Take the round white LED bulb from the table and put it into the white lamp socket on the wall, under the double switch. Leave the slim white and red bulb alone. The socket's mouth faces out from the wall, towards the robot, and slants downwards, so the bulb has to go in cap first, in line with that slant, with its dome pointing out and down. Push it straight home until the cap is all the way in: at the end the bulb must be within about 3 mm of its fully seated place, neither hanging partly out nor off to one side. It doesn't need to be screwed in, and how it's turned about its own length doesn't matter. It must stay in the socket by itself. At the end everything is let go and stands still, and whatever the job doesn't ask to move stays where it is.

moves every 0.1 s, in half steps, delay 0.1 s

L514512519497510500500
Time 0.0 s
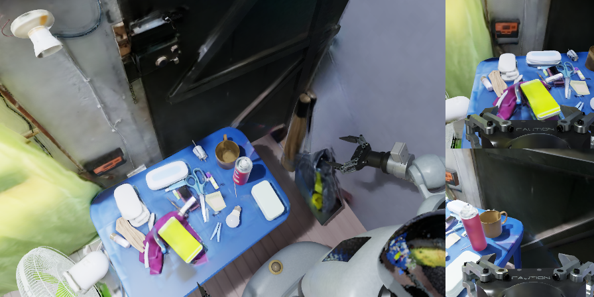C566 R586761364431555547555498583102e669733245 L466767256466560572590499544101e541693133

L529526539494520500500
L538534549493526501491
L541536550492526499491
L538534547493524498493
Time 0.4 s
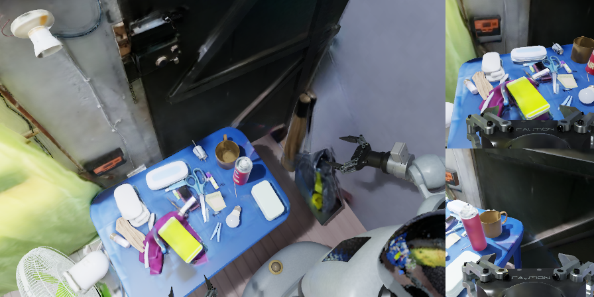C566 R586761364431555547555498583102e669733245 L472772263476563574595501530097e530695134

L538532547494524500492
L539536548493526501494
L537534545492524499495
L537534545492524499493
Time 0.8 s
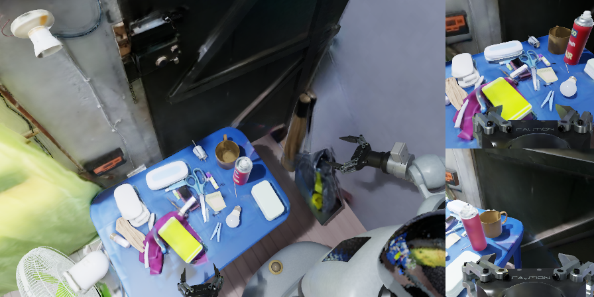C566 R586761364431555547555498583102e669733245 L479778272488566574599502515088e515697137

L539536548492528499494
L534532539492524499495
L530534537492526499493
L538538544492530499494e415514564
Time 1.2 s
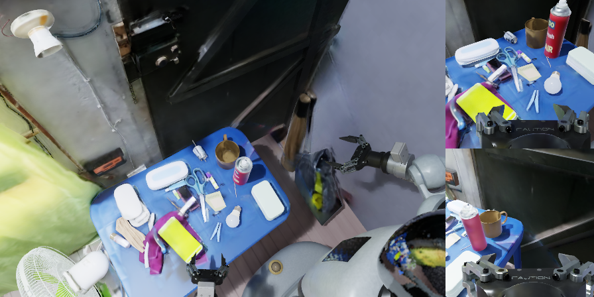C566 R586761364431555547555498583102e669733245 L487784283503570571600502494081e494699147

L523530530493522501495e447518546
L526532527493516501500
L533536540493516501500
L535530544496514498500
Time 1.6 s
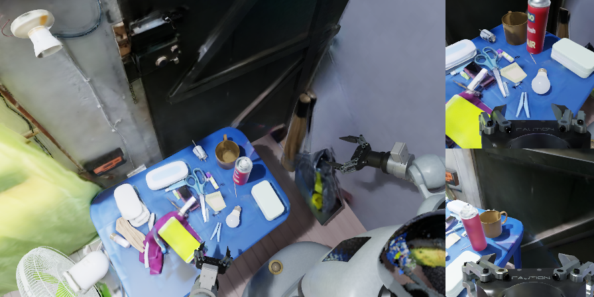C566 R586761364431555547555498583102e669733245 L493791291513574566598502478076e485706156

L531530545496512498500
L528532544496512498500e488554550
L527528540497512497500e485540547
L518526527497510500500
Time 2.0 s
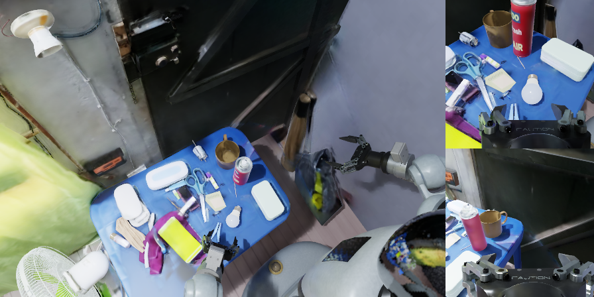C566 R586761364431555547555498583102e669733245 L499796301520575563595501469076e484720165

L514520519
L512516516497504500500
L510512515497506500500e484506524
L508510515e480500523
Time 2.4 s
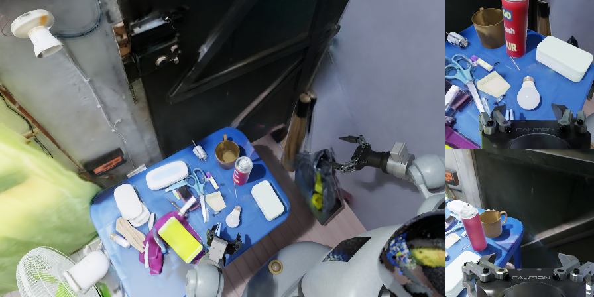C566 R586761364431555547555498583102e669733245 L502800304523576561594500465076e483725170

L507510508497504500500
L507510508
L505508509
L507508508500504500500
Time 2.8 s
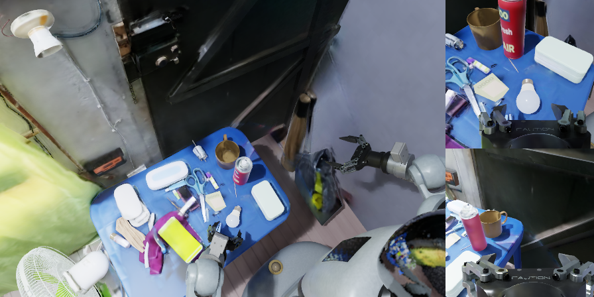C566 R586761364431555547555498583102e669733245 L503802307524577560593500462076e481725175

L505506509e483496517
L504504507e482492516
L503504500
hold
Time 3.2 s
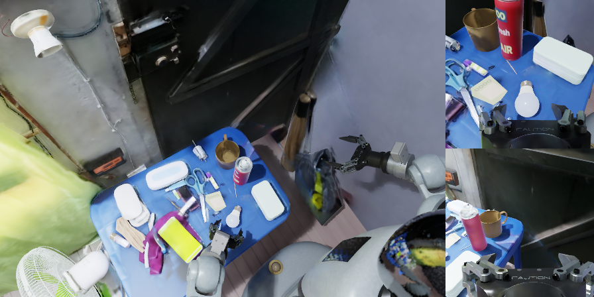C566 R586761364431555547555498583102e669733245 L504802309525576559592500461076e479725177

hold
hold
L501516507497500500500
L503532516
L509542519
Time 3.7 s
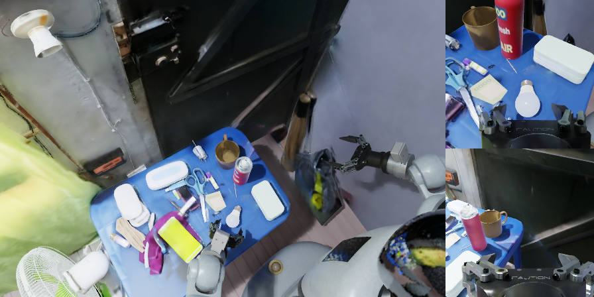C566 R586761364431555547555498583102e669733245 L505805310525577559592500461076e479727178

L507540518
L505530514e493508522
L502524511500500500495e490502519
L502522509498502501495
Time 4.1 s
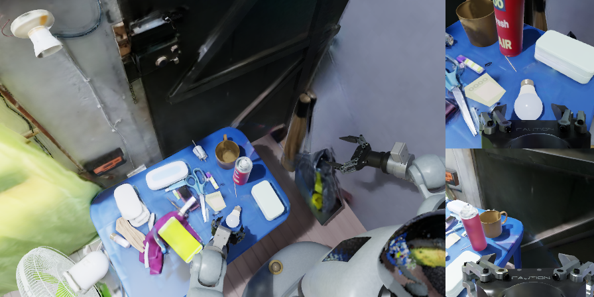C566 R586761364431555547555498583102e669733245 L506811313525577558592500461075e479731183

L504520507
L502510506
L504510505500500500495
L504510507502500499495
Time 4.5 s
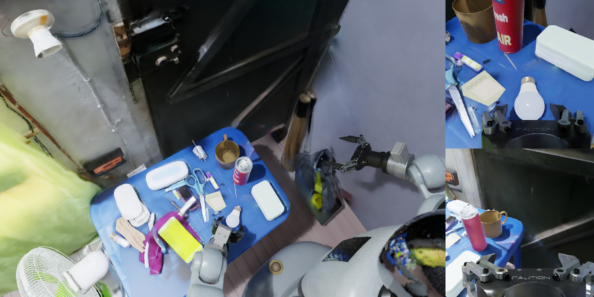C566 R586761364431555547555498583102e669733245 L506815315525578558592500460071e479732185

L505512506e491498511
L503512503e488494513
L503512503
L500508503
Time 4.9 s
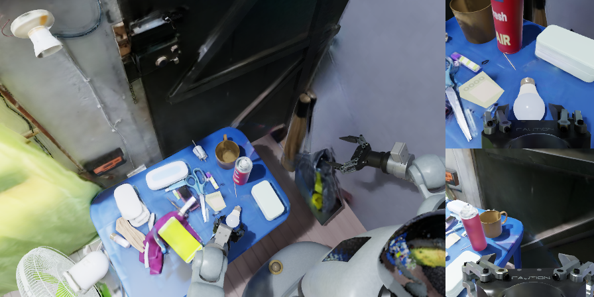C566 R586761364431555547555498583102e669733245 L507817316526577558592500460067e478732187

L501502504500500500460
L500500503500500500460
L501500502500500500460
L500500500500500500460
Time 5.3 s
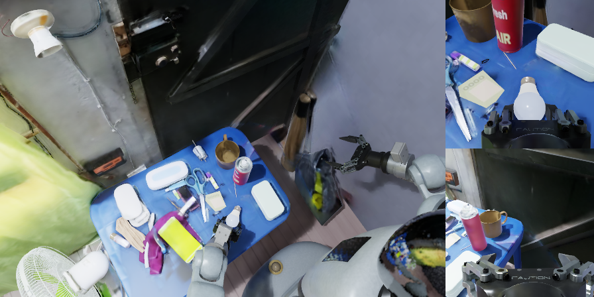C566 R586761364431555547555498583102e669733245 L507817316526577558592499460049e478732187

L502500499500500500460
L502500499500500500460
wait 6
L497476497
L496450493
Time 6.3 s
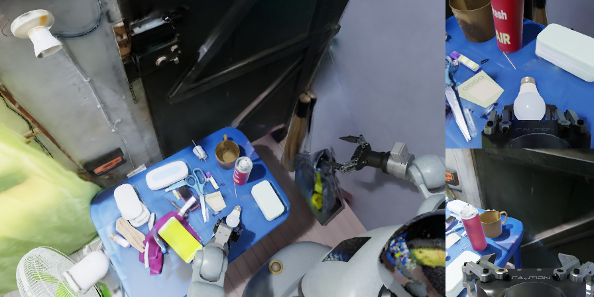C566 R586761364431555547555498583102e669733245 L507817316526577558592499460049e478731187

L487424498
L483412502504498502490
L464400510510490502490
L455394515514484501490
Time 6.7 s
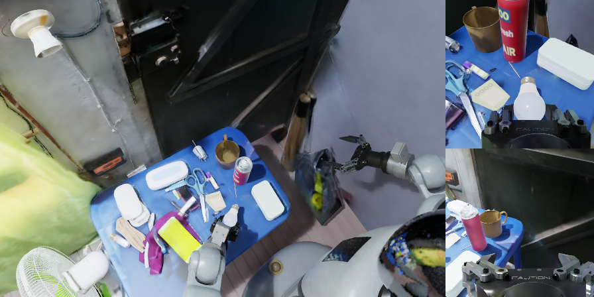C566 R586761364431555547555498583102e669733245 L504803315524577559593500462049e475725183

L448394516514482501490e482450473
L451396516513484502490e479448479
L446396518514486504490
L448396516513486502490
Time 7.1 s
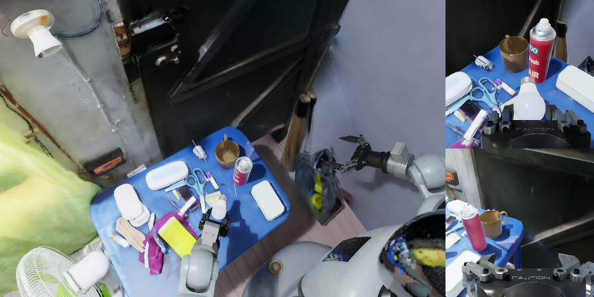C566 R586761364431555547555498583102e669733245 L493782317516571569597503475049e472716177

L445394516514482504490
L446394518515482502490
L449396515515482502490e485452486
L445396516514482504490e484450490
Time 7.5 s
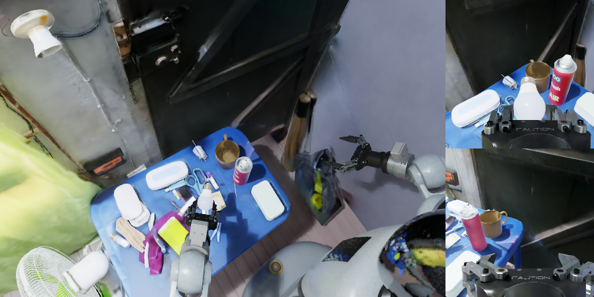C566 R586761364431555547555498583102e669733245 L482761321505564577599506488049e471710174

L449398515514484504490
L448396516514484501490
L445394516514482501490
L442394516514482504490e489470502
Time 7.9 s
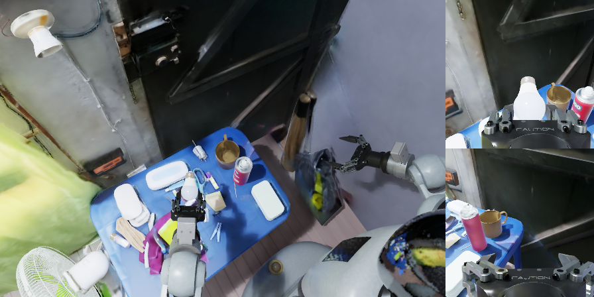C566 R586761364431555547555498583102e669733245 L471740324494557582600507502049e469702172

L447394515514482504490e486468505
L447398515514482504490
L449400515513484502490
L446394518515484502490
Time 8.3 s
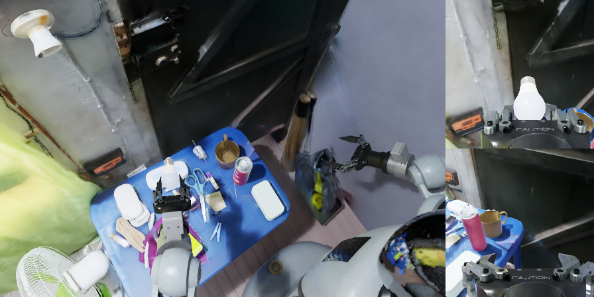C566 R586761364431555547555498583102e669733245 L460720326482549586598509516049e466698174

L442394516515482502490e484492524
L444396515514482501490e480486528
L445400513513482502490
L447400515513482502490
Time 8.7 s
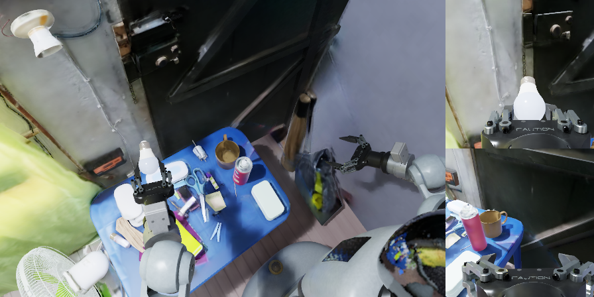C566 R586761364431555547555498583102e669733245 L448698329470539587595508529049e463697179

L448400516514482501490
L445400516514482501490
L449400515514482501490e476472545
L451396514514480501490e475472551
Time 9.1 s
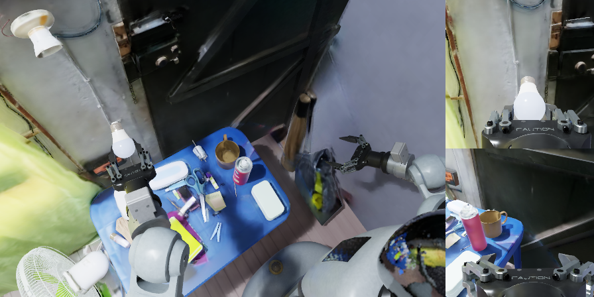C566 R586761364431555547555498583102e669733245 L437677332458530585590505543049e458694188

L461394516511484501490
L469392516511488501490
L476390513508488501490
L486392515508490501490e484430543
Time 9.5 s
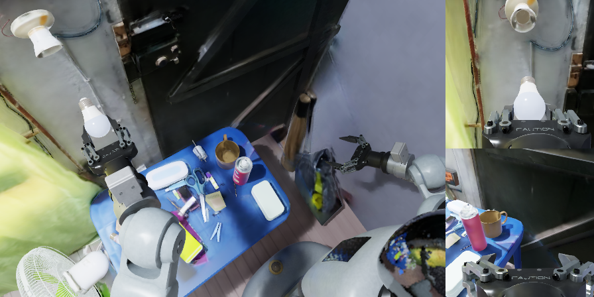C566 R586761364431555547555498583102e669733245 L431657334449523583585502552049e454688197

L491408511507492502490
L491432508506492500490
L495466507
L500488503e500482500
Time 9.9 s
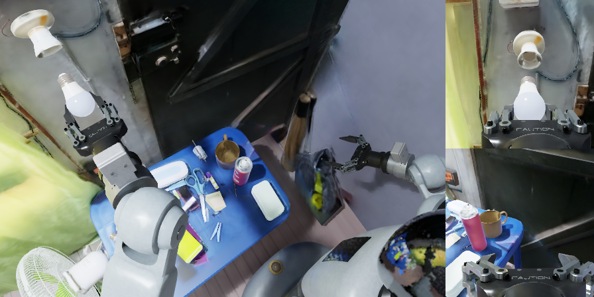C566 R586761364431555547555498583102e669733245 L428638337443519580581500558049e452677205

Le502486493
hold
hold
hold
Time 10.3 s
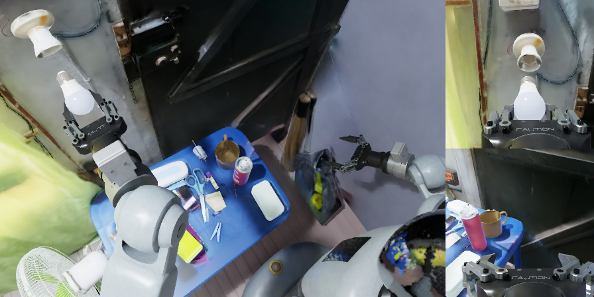C566 R586761364431555547555498583102e669733245 L428638337443519580581500558049e452675206

hold
L493486517500502500490
L485476532
L482474534498502501490e500462518
L481476530e501460510
L479478524
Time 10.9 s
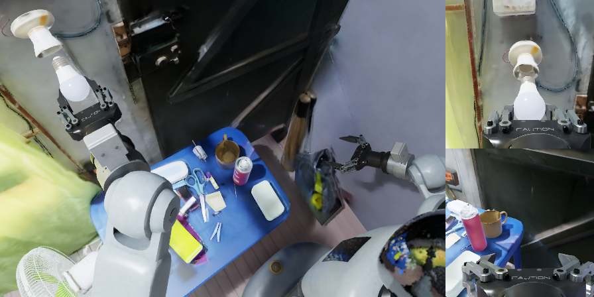C566 R586761364431555547555498583102e669733245 L426633342444519581583501556049e452671209

L481484524
L486486520
L488486516e506464498
L492488512e506460489
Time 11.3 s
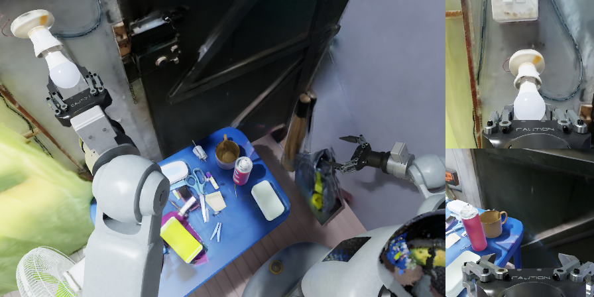C566 R586761364431555547555498583102e669733245 L423630346444519581582500557049e452667213

L492488509
L497492505
L498492504e502492496
L498492504e502492496
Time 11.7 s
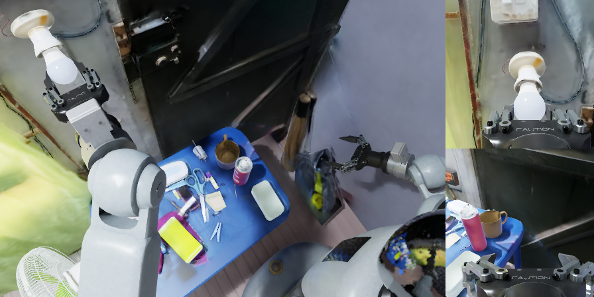C566 R586761364431555547555498583102e669733245 L422629348444520581582501557049e452662212

L498492504
L500492503
L500492503
L500492503
L500492503
L500492503
L500492503
L500492503
L500492503
L500492503
L500492503503500500514
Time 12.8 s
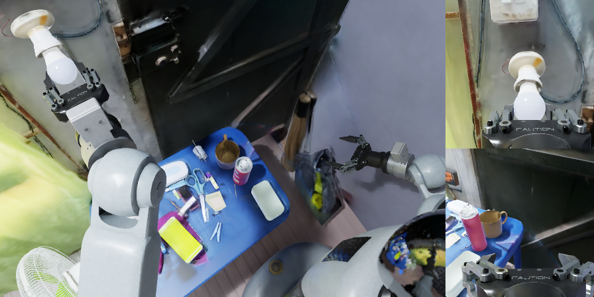C566 R586761364431555547555498583102e669733245 L422629348444520581582501557049e453661211

L498492504503500500514
L500492503503500500530
L501498502501502502522e508470482
L512494487500502500517e511466467
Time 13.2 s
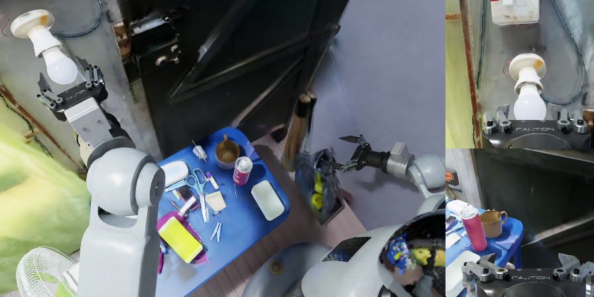C566 R586761364431555547555498583102e669733245 L422628348444519581582501557066e453661211

L516496467498498501508
L533494455498500501510
L540496449498502501508
L529490464501500502505
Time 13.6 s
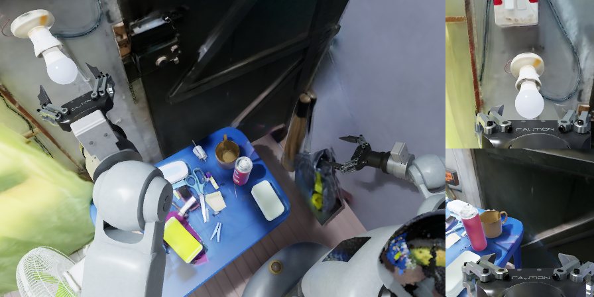C566 R586761364431555547555498583102e669733245 L426627341444519581582500557087e455657203

L526498472e511486467
L528504471e514486461
L522504467
L520508477
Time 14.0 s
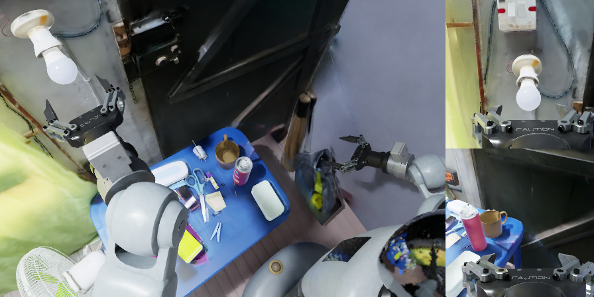C566 R586761364431555547555498583102e669733245 L431626334444518581582500557090e456656196

L514504483
L512502487
L512500487e508490479
L511500488e510486478
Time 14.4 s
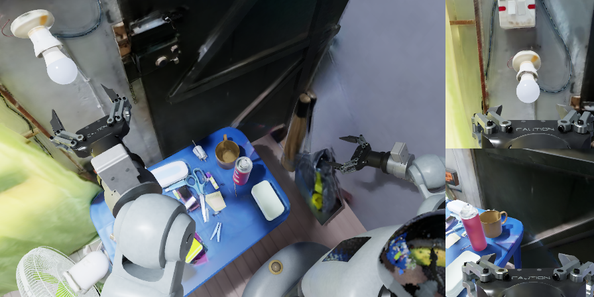C566 R586761364431555547555498583102e669733245 L433627331444519581582500557090e457656193

L508504491
L508506491
L509504489
L508502491
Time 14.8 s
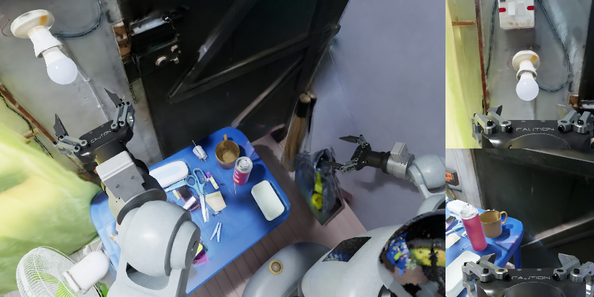C566 R586761364431555547555498583102e669733245 L435628329444519581582500557090e459655190

L505500496
Le505490493
Le505490493
hold
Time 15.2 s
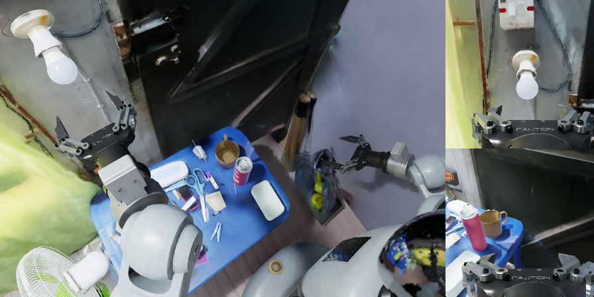C566 R586761364431555547555498583102e669733245 L435628328444518581582500557090e459655189

hold
hold
hold
hold
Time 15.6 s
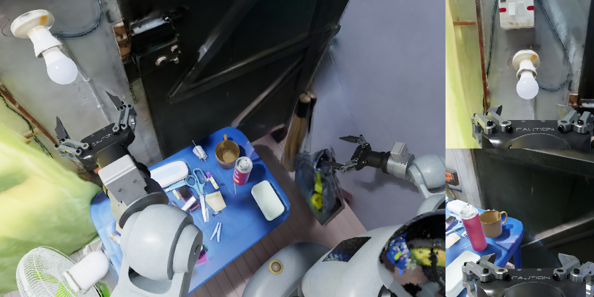C566 R586761364431555547555498583102e669733245 L435628328444518581582501557090e459654188

hold
hold
hold
hold
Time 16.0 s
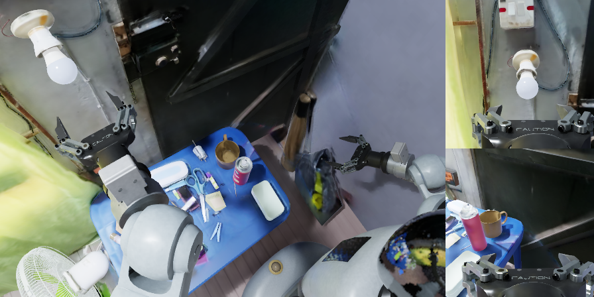C566 R586761364431555547555498583102e669733245 L435628328444518581582501557090e459654188

hold
hold
hold
hold
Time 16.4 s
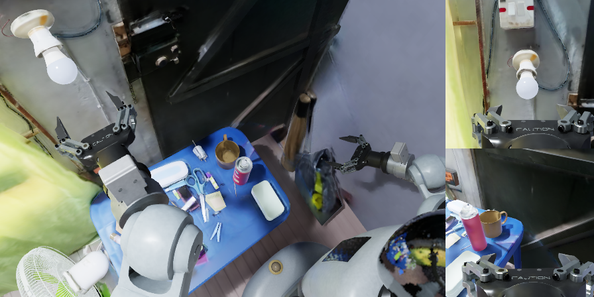C566 R586761364431555547555498583102e669733245 L435628328444518581582501557090e459654188

hold
hold
hold
hold
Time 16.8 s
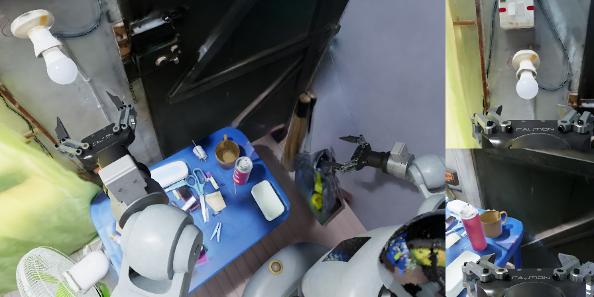C566 R586761364431555547555498583102e669733245 L435628328444518581582501557090e459654188

done
